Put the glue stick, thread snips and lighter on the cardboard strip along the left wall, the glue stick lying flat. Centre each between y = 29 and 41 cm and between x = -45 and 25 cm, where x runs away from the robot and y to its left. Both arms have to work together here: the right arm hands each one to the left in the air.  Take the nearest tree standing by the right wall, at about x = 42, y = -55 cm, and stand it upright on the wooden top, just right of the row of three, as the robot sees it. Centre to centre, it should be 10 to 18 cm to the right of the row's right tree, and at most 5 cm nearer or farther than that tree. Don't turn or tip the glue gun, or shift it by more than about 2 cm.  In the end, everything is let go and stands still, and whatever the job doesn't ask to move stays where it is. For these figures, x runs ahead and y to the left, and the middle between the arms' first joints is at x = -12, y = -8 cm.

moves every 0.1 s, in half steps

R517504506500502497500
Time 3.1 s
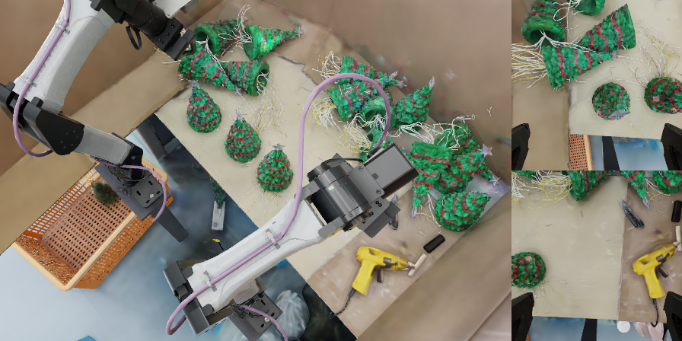C569 R550672304534588533570501428090 L459673394531589533570502429090

R533510510503506494500
R573522521505512487500
R605534529508518482500
R637542535511526476493
R660542536514530468493
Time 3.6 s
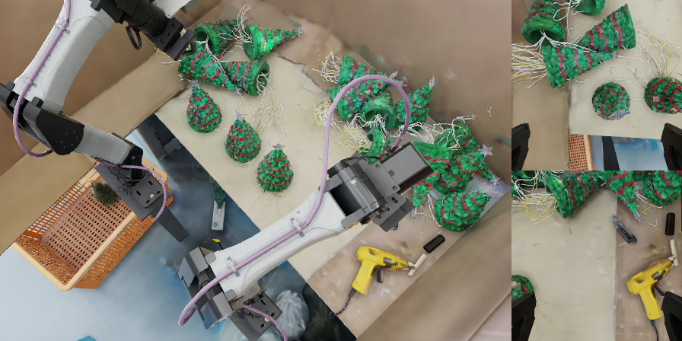C569 R563680309540586532565499424085 L459673394531589533570502429090

R670540532519534461493
R676538527521536457500
R678538517525540453494
R681538512527542449495
R669536498528542448493
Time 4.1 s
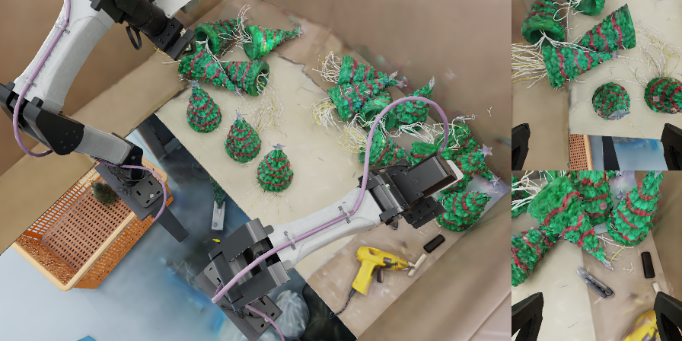C569 R592696312560575528546496411075 L459673394531589533570502429090

R659530491530542446500
R628510486528536450500
R603494485525532453500
R568474492519522464500
R545466497514514474500
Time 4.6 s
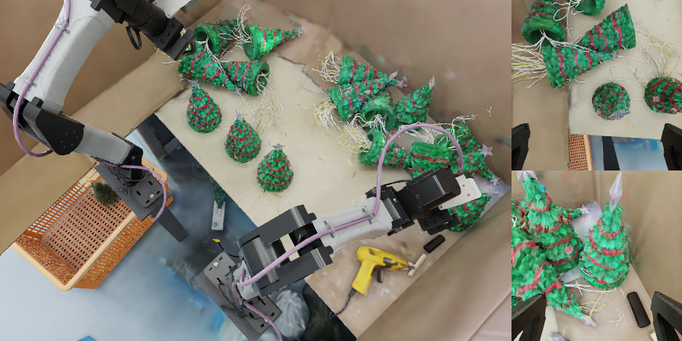C569 R609704310578558523529498404072 L459673394531589533570502429090

R530470497509508481500
R520480495505506487500
R514488495503506492500
R512494492503506494500
R509498495502504496500
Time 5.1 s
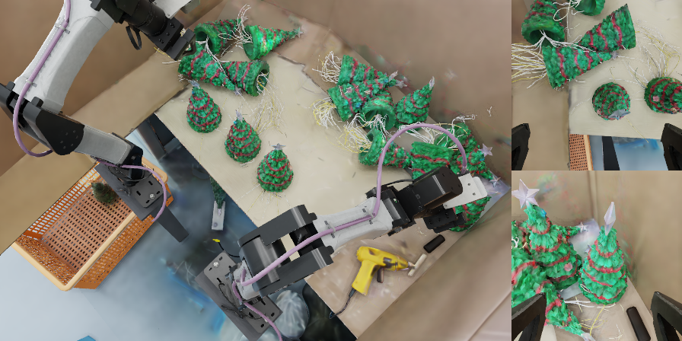C569 R612701310582552523527499404072 L459673394531589533570502429090

R506500495
R501504499
R500506500
R499504501
hold
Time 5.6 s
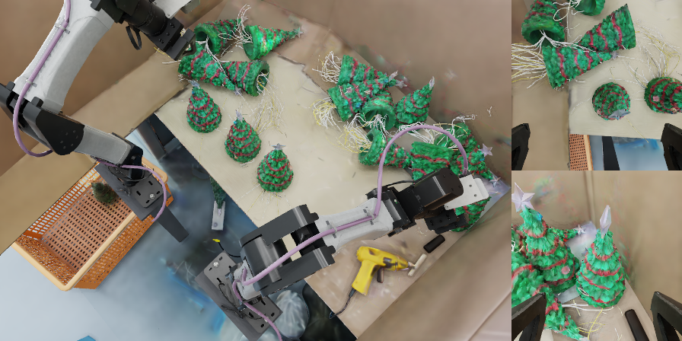C569 R612701309583552522526499403072 L459673394531589533570502429090

hold
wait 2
R514510504502500496500
R529520506502500493500
R559544509505500485500
R583560508507500475500
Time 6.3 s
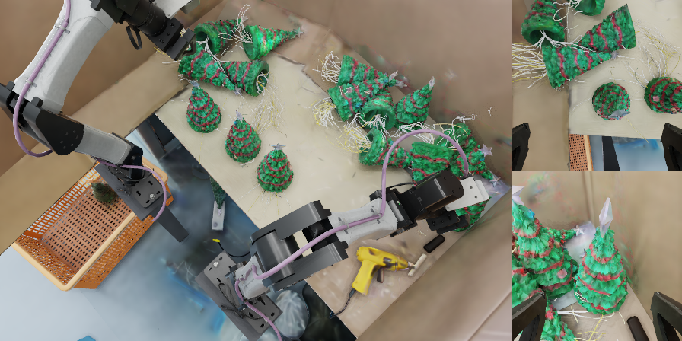C569 R617708310584550522525499403072 L459673394531589533570502429090

R596550513507500475500
R597528520507496475500
R588488528507494478500
R582458531507494475500
R554454524507494481500
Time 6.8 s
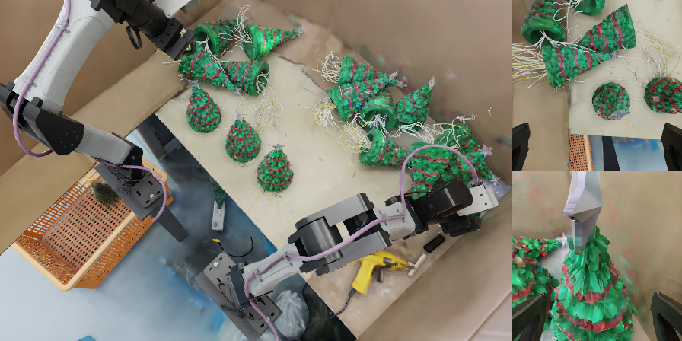C569 R632719312588544521523500403072 L459673394531589533570502429090

R529466517502494487500
R514480509502496493500
R511482509500496494500
R511482509500496494500
R511484509500496494500
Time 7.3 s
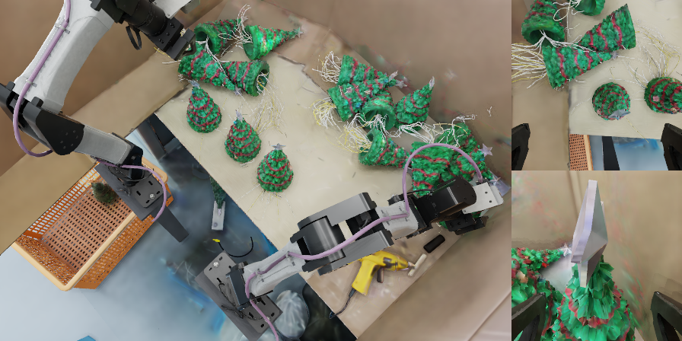C569 R634717313589541521524500403072 L459673394531589533570502429090

R510484508500496494500
R505490506
R503494503
hold
hold
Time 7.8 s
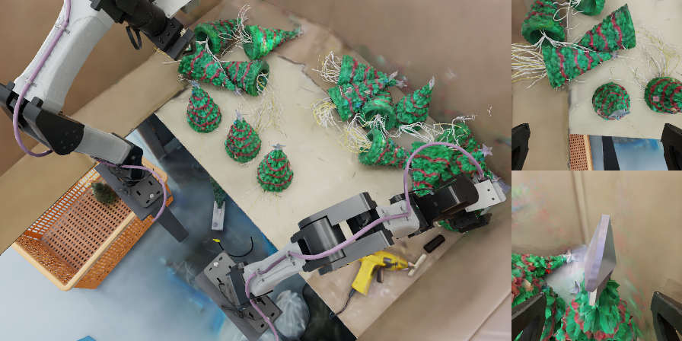C569 R635716314589539523525499403072 L459673394531589533570502429090

hold
hold
R500502497501500501460
R501500499501500501460
R500502500501500501460
R499502499500500500461
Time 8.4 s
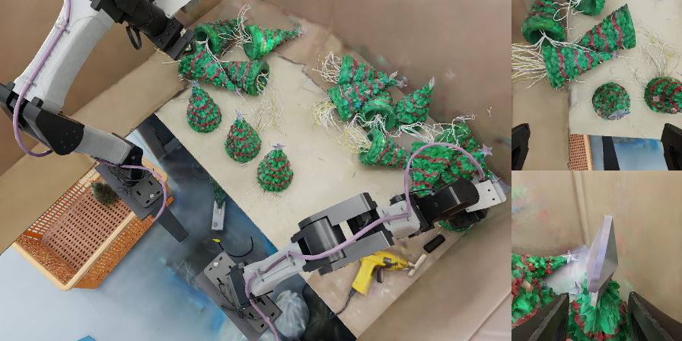C569 R635716314589539523526499403040 L459673394531589533570502429090

R499502499499500501461
R499502499499500501461
R490486498498500504490
R483470496498500507490
R464446493498500510490
R443422487497498511490
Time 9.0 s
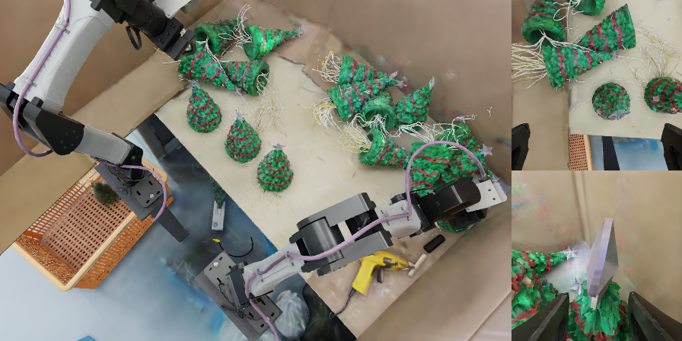C569 R633715313587544523526499403040 L459673394531589533570502429090

R417394483498494507490
R402372481501488499490
R381372491505480493490
R368386501505472490490
R351418517505462490490
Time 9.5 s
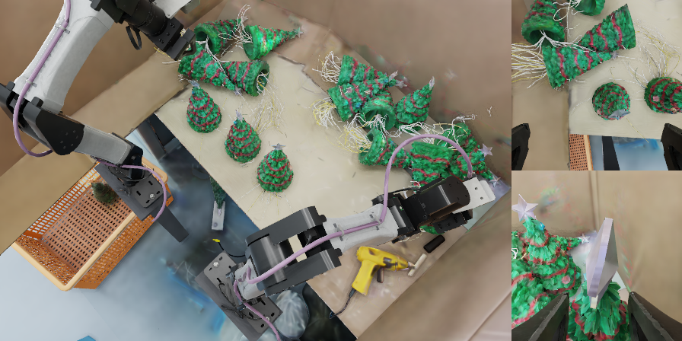C569 R613699309583547530534500406040 L459673394531589533570502429090

R339444530505452490490
R330466538505446490490
R324474547506440489490
R324482547509438486490
R324490541511438485490
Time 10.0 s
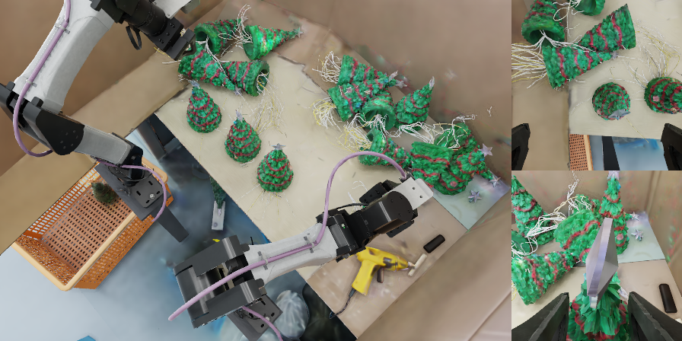C569 R581698312570547554560502420040 L459673394531589533570502429090

R327506538511438482490
R328520537511440482490
R346542542512450481490
R367554547514462477490
R409546539515476478490
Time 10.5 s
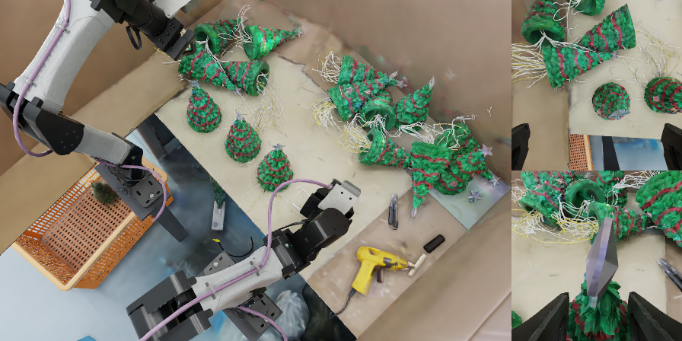C569 R551711317552544573580503441040 L459673394531589533570502429090

R446524527515490478490
R491490517515502481490
R501494510509504489490
R503494506506502495490
R500494503506502495490
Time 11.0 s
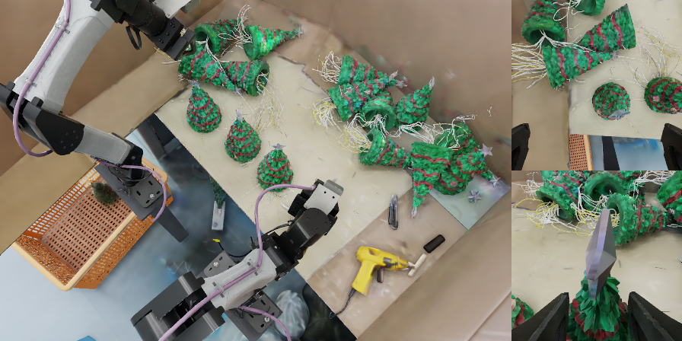C569 R544717321550540577584501445040 L459673394531589533570502429090

R497496500503502494490
R497496500503502494490
R497496500503500494490
R497496500503500494490
R497496500
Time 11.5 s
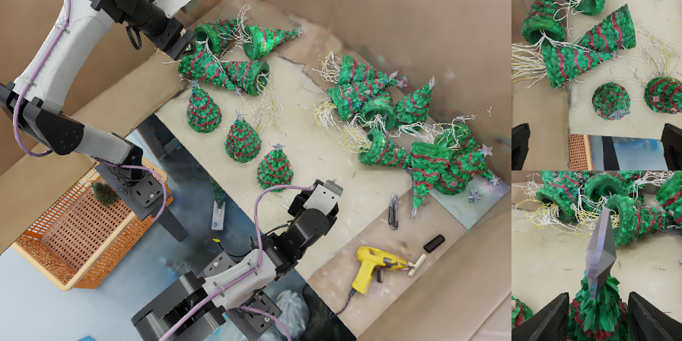C569 R544717321550539577584501445040 L459673394531589533570502429090

R497496500
R499496501
R500496500
R500496500
R500496500
R500496500
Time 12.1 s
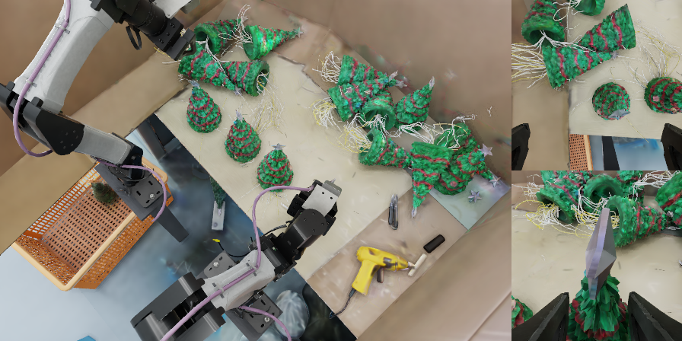C569 R544717321551538577584500445040 L459673394531589533570502429090

R501496501
R501496501
R501496501
R501496501
R501496501500500500529
R501496501500500500529
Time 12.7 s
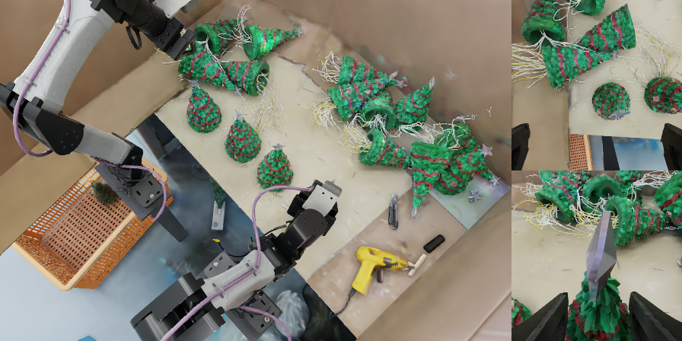C569 R544717320551538577583500445054 L459673394531589533570502429090

R501496501500500500526
hold
R500506500
R500506500
R492500485
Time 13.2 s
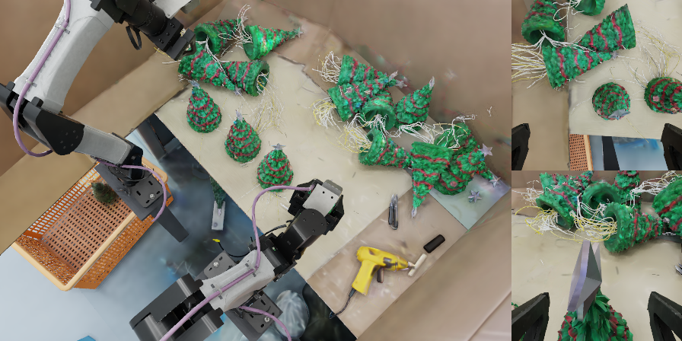C569 R544715321552536577583499445068 L459673394531589533570502429090

R487492471
R468480440497500506500
R453478416494502508500
R488496403475510526500
R529524404454520547500
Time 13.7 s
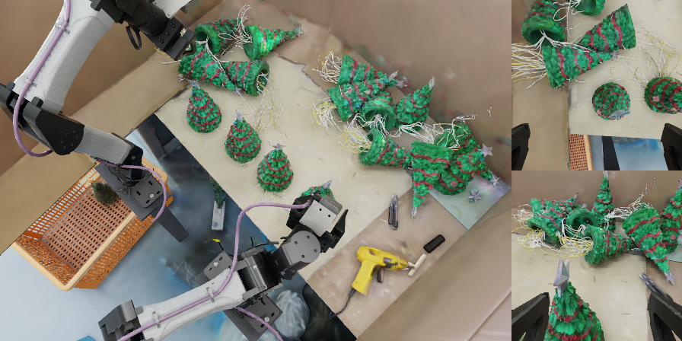C569 R546701307562531572577494437068 L459673394531589533570502429090

R573550420442516567500
R590556432442510567500
R599552464445488555492
R605542488447472546492
R601548519449454536487
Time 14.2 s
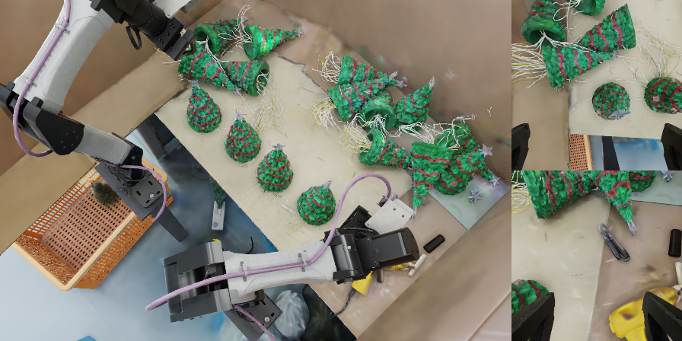C569 R573707299545573552577498436058 L459673394531589533570502429090

R593558540450444532492
R571588554454438533489
R552606563457436533493
R530620554461440535491
R513620545466444534494
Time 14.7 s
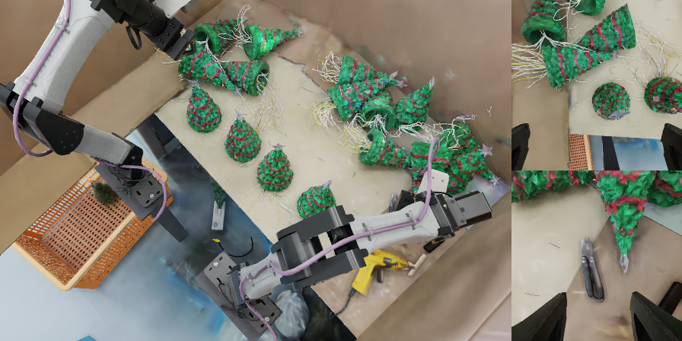C569 R595721313518589542594497467042 L459673394531589533570502429090

R492600526473456530495
R478580515477466526500
R465550500485478522500
R465530494489486518500
R464522490492492515500
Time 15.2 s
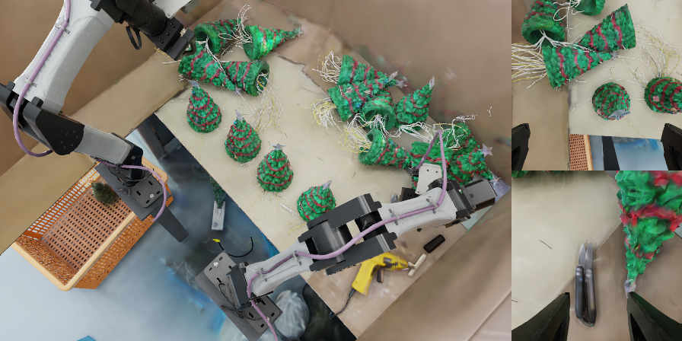C569 R598731317506593536599500483039 L459673394531589533570502429090

R467522490494496517500
R468522491494496517500
R466522493494498517500
R472520493496498514500
R479516495497498511500
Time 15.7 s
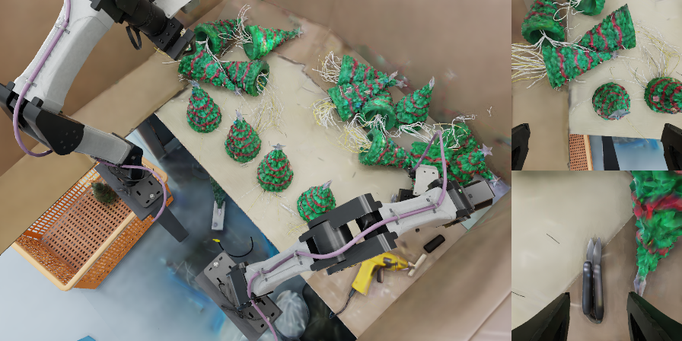C569 R596732316502594534599503485039 L459673394531589533570502429090

R485512498498498507500
R490510498
R494504500
R497502500
R497502500
hold
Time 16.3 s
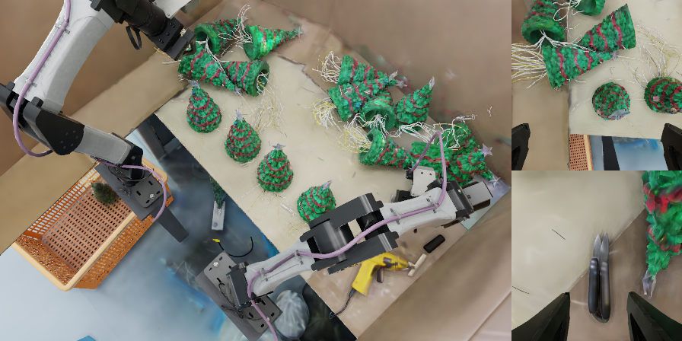C569 R594733316500594534599505485039 L459673394531589533570502429090

hold
hold
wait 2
R501512504
R503526506
R503546506
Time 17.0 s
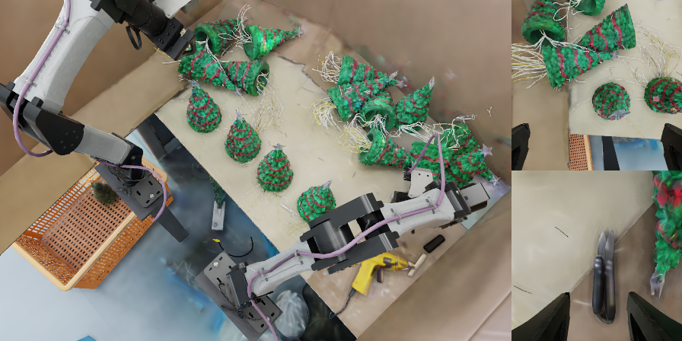C569 R593736315498594533599507485039 L459673394531589533570502429090

R505560509
R504560507
R504550507
R507536507
R508528506503502494500
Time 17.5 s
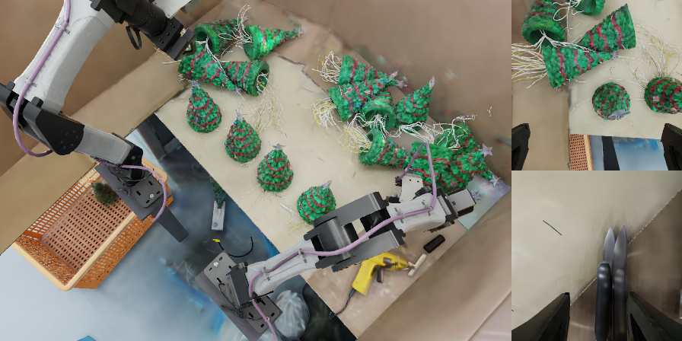C569 R592746315497594533599508486039 L459673394531589533570502429090

R508518506
R507512505
R507506505
R507504505
R504504504
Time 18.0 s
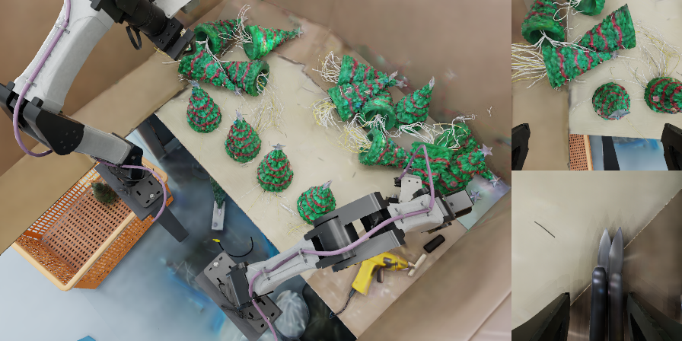C569 R592747316499594533599506486039 L459673394531589533570502429090

R504504504
R501504504
R501502504
hold
hold
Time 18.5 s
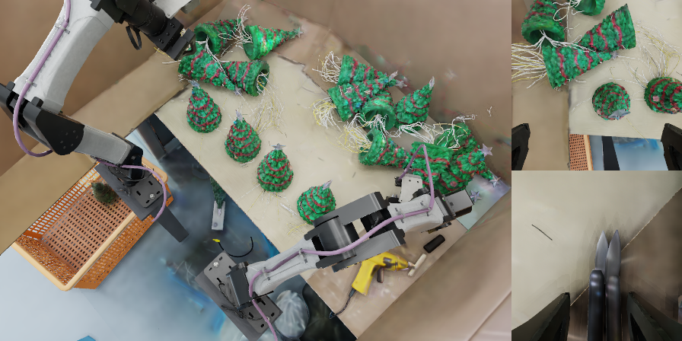C569 R593748316499594534599506485039 L459673394531589533570502429090

hold
R500502500500500500461
R500502500500500500461
R499502499500500500479
R499502499499500501479
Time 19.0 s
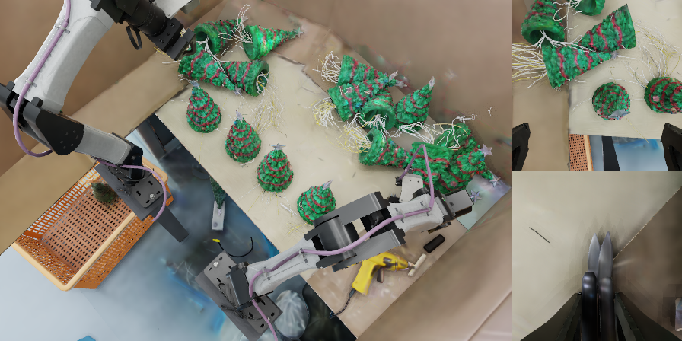C569 R593748316500594534599505485022 L459673394531589533570502429090

R496502498499500501479
R494482503
R494462505
R493420519510518496490
R497380532522534491490
R502340544542556486490
R509312554559570482490
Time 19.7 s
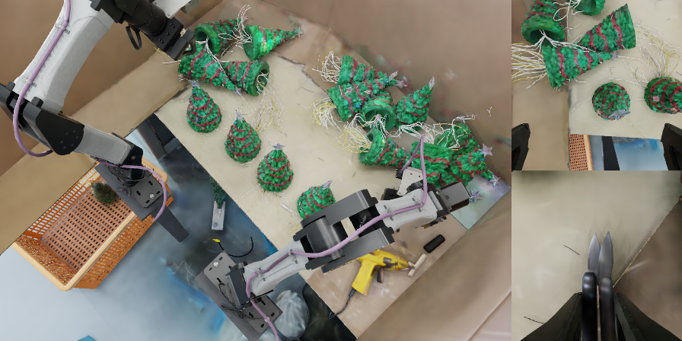C569 R589737320504591540595509470022 L459673394531589533570502429090

R506306560573576485490 L517502506499496490500
R498310564582574493490 L533504513498492483500
R482318578590564504490 L571506525493486460500
R471320591597556512490 L603502533492480440500
R452324605599540523490 L633498536484478423493
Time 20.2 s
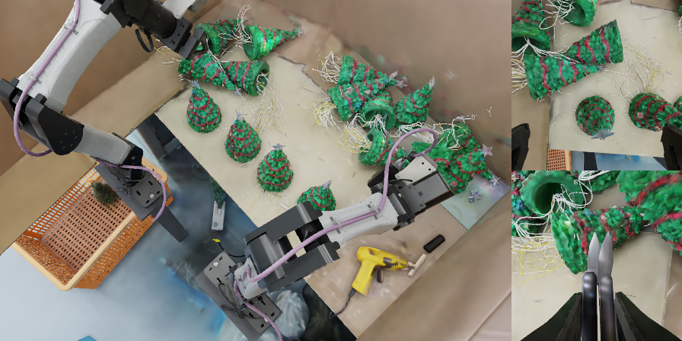C569 R581713332523568569574534442022 L467677396542585531574488434089

R436326612602528532490 L650488534479478411493
R421332615598512543490 L655474525472482404492
R407338612592500551490 L655466513467488401500
R390346605584488556490 L645458493458496400494
R376352596576478560490 L637450478452504403500
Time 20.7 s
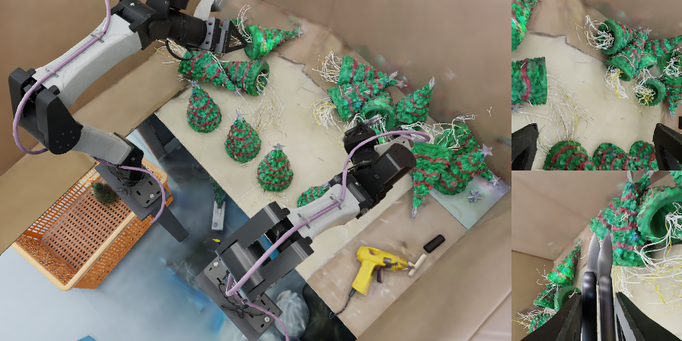C569 R560697354507536593546581465022 L491681397576561522563439452078

R362358580565468563490 L618442458446516408493
R355362564558462564490 L605438440445524412495
R352368542548458562490 L579440415440536422493
R353378525540456559490 L560444397438546429500
R382390507532462544490 L536448379439556442494
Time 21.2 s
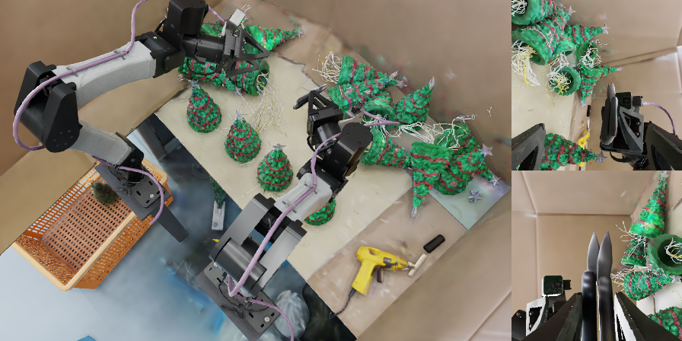C569 R530686368472511595505599490022 L506680383596526492524405480067

R411400497528470531490 L518454365443562452500
R452414489525484513490 L530456375458554463500
R478426488523494501490 L546458393473544473500
R495438488520500492490 L555458426487528480500
R498444489520504490490 L552464453497514484500
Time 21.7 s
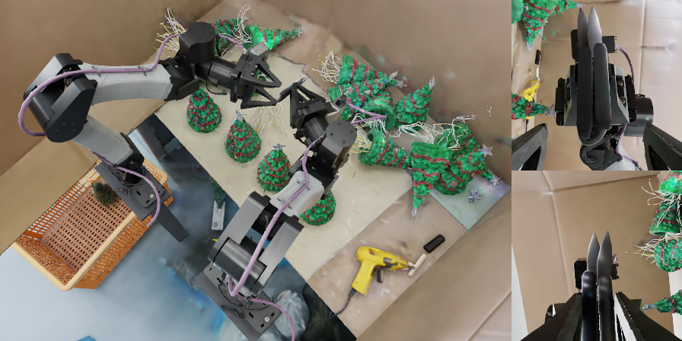C569 R522681368461502592490599493022 L514678361592506461508400503065

R501448489519504488490 L533468483502502487500
R501450489519504485490 L521466500505498487500
R502454490518504487490 L512466511506496489500
R505464493513504488490 L511470509505496490500
R504482496507504493490 L509472510505496490500
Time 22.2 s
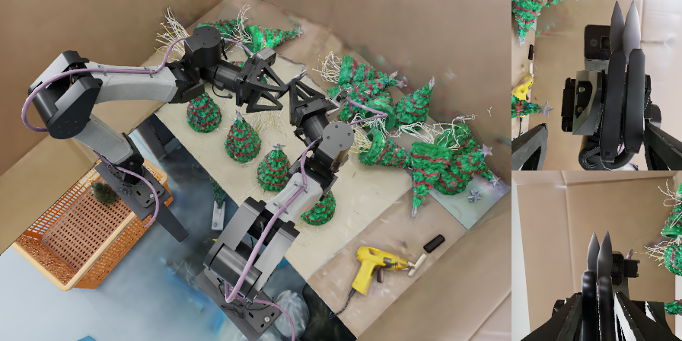C569 R521675367460497592495600501022 L516677359591504459506400503065

R503496500 L508474509505496490500
R504502502 L507478507505498493500
R504504502 L504486504503498494500
R504504502 L503494503
R501504501
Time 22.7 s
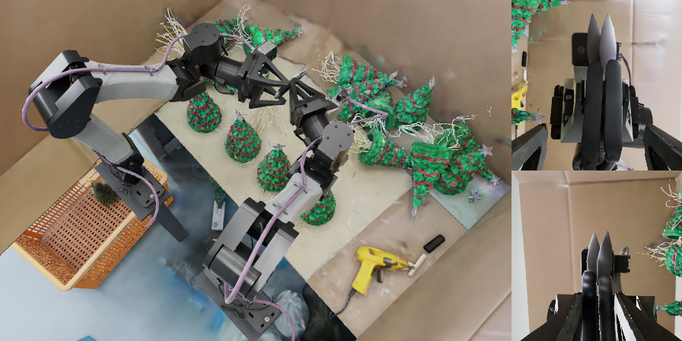C569 R521674367461496592496600502022 L517674360592501461502400501065

R501504501 L500504500
R501504501 L499504499
R503504500
hold
hold
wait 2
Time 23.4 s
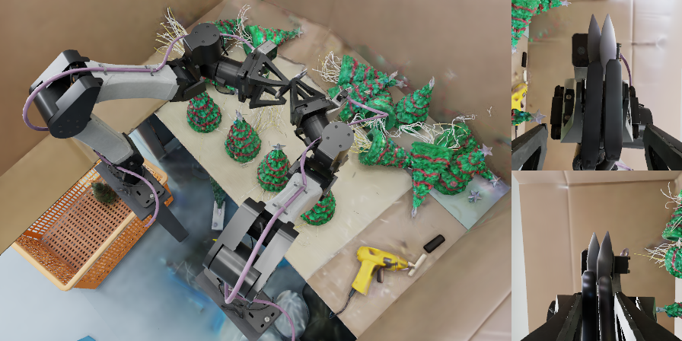C569 R521674367461496592496600502022 L518674360592501461502400501065

hold
hold
hold
L499504499499502501460
L499502499499500501460
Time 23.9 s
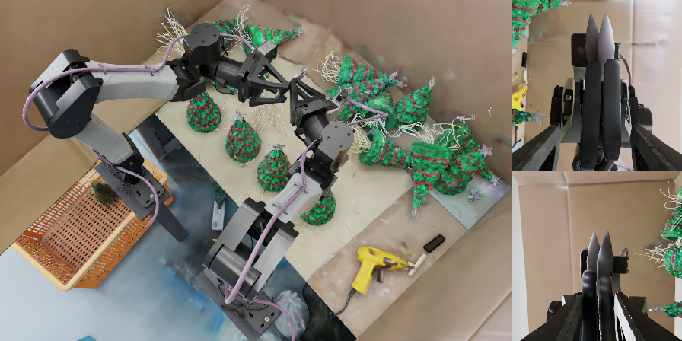C569 R521675367461497592496600502022 L518674360592501461502400501037

L499504499499500501460
L499506499500502503474
L499504499500502503476
L499504499500500503476
L501504499500500503476
L500504500
L499504499
R500496500501500499516 L499504499
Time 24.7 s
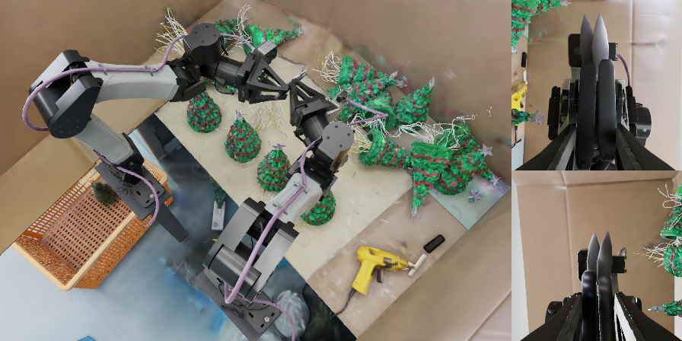C569 R521675367461497592495600501022 L517674360592501461502400501025

R500496500501500499516 L500504500
R500496500501500499514
L500494500
L500492500
L500492500
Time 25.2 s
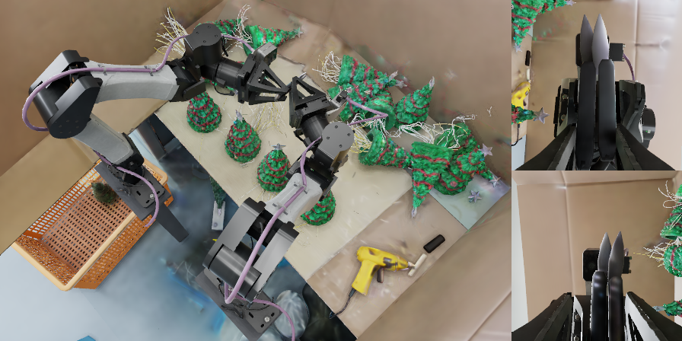C569 R521675367461497592495600501036 L517675360592503461504400502025

R508498485 L483492508
R514498468 L465492518
R552504453501516489500 L437486549515480492490
R579514447499530482500 L415480579526460487490
R609526447495548467500 L400476598542442486490
R630542453488560460500 L396474608552430488490
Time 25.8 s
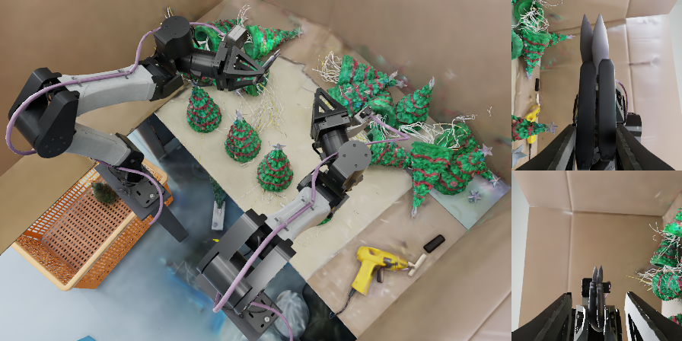C569 R536674358479498598508600504036 L503672372598501481499401489025

R641558447477568454500 L388486609555422496490
R646568438467570452500 L383498609555418501490
R644576429456568451500 L376512602553416511490
R640578422449564452500 L372520600552414515490
R637580419441556453500 L368538595547414528490
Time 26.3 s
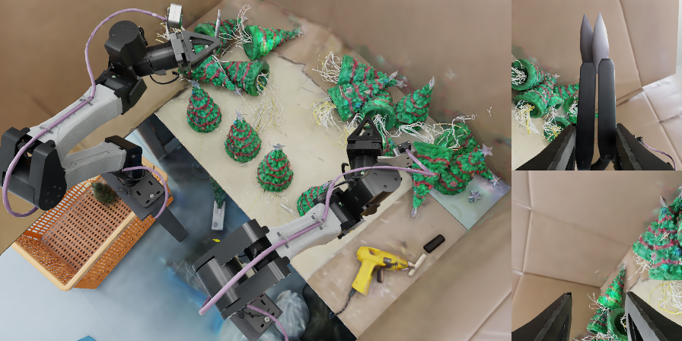C569 R562683347520513597532593480036 L481670389596499529512409460025

R636578415434550454500 L365552595541414536490
R632588413427542461500 L368576595530418548490
R626606413419536471500 L369596594520420558490
R619622411415528480500 L377620587504430567490
R612626406410522487500 L380634579491438573490
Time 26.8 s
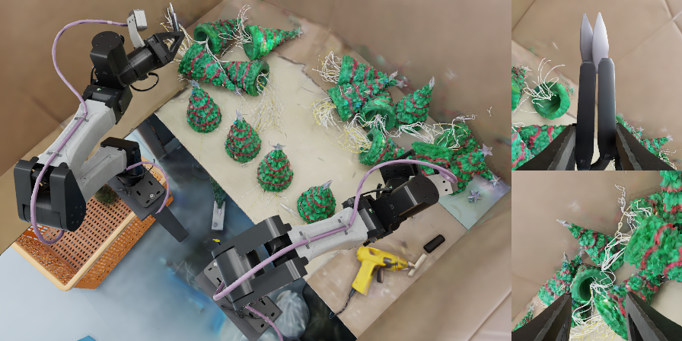C569 R589694330554537576543565438036 L457683406567513573556426462025

R604630406407514493500 L392648566478452577490
R594632404407508498500 L400662553468462581490
R581640399405500505500 L406666534459476583490
R572644394405494511500 L406658518456484583490
R555640391407488517500 L404640501456494583490
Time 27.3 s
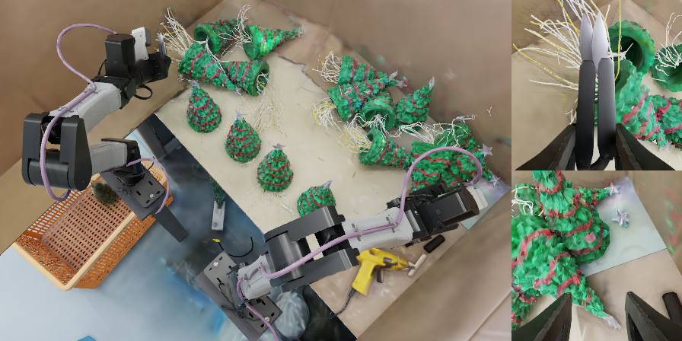C569 R613716311562568540540516410036 L438721414531563572592462494025

R541634393411486521500 L404630490453502583490
R517610412428484522500 L416610485456506570490
R503588429442486523500 L430596482458510557490
R488562457464490519500 L451568491467506538490
R487542477479492516500 L467548500476504524490
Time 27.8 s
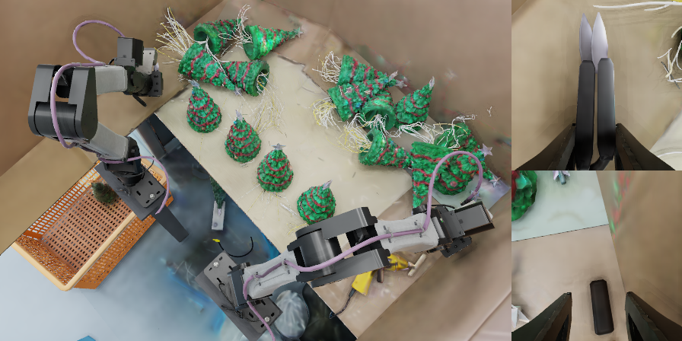C569 R620730298556581516546485412036 L426743409507588547600496494025

R484532488488496514500 L481534506482500513490
R486530494494498514500 L485532508485498508490
R486530494495500513500 L488520508491496505490
R486530496496500514500 L490510507
R500500500500500500500 L500500500500500500490
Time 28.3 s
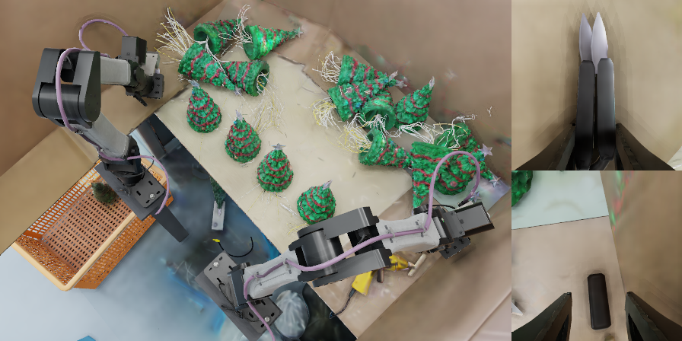C569 R619732297553583514548484414036 L425747409504591540600499492025

R500500500500500500500
R504492502
R504492502
R504492502 L500500500500498500520
R504492502 L500500500500498500520
